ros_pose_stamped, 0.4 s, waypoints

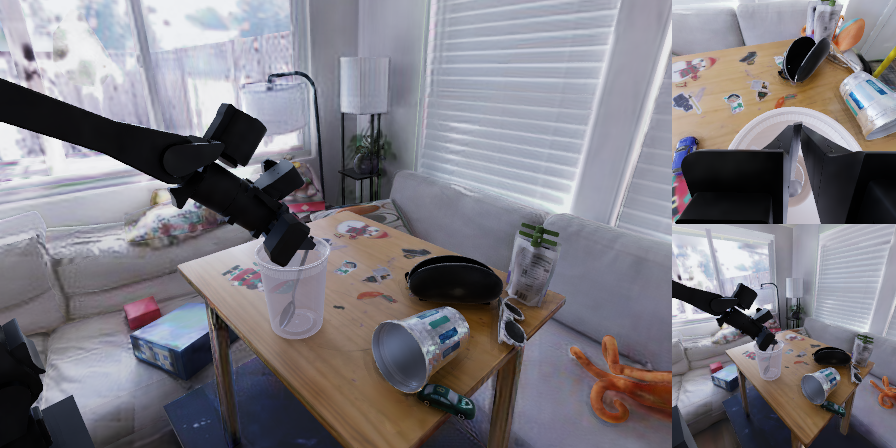R 398 -39 146, 72 -25 -65, -33 -94 0, 5. Camera 60 -449 402, 64 66 -39, 71 -70 -1
pose: {position: {x: 0.3977, y: -0.0386, z: 0.1464}, orientation: {x: 0.895, y: -0.154, z: 0.413, w: 0.070}}
gripper: {position: 0.0046}

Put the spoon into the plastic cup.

pose: {position: {x: 0.3972, y: -0.0389, z: 0.1443}, orientation: {x: 0.895, y: -0.153, z: 0.412, w: 0.072}}
gripper: {position: 0.0313}
